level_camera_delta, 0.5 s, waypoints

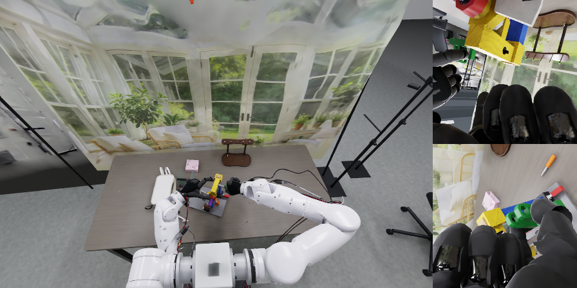R 89 994 526, 18 87 45, 95 -3 -32, 21, tips -16 -134 205, -4 -157 197, -10 -118 108, 4 -116 106, 15 -113 97. L -55 972 496, 87 50 -6, 24 -30 92, 73, tips -47 115 200, -28 198 196, -8 128 111, 4 125 96, 20 119 86. Camera 1268, -1 76 65, 100 1 0

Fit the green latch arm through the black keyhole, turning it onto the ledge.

R496499503500500500479t500500500i500500500m500500500r500500500l500500500 L500500500500500500502t501500500i500499500m500500500
